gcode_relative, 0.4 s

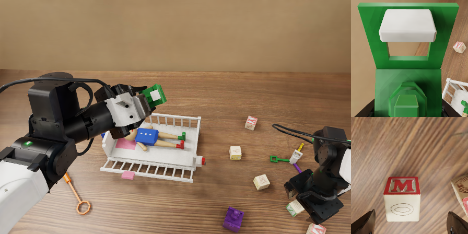R 231 -285 47, -4 3 -100, -87 -50 2, 59. L 361 92 295, 66 -71 -25, -66 -39 -64, 39. Camera 7 -5 703, 60 6 -80, 5 -100 -4

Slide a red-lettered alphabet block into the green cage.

T1 G91 G1 X4.1 Y0.6 Z-10.6 A-0.1 B-1.0 C0.5 S59.5
T2 G91 G1 X0.0 Y0.0 Z0.0 A0.0 B0.0 C0.0 S27.2
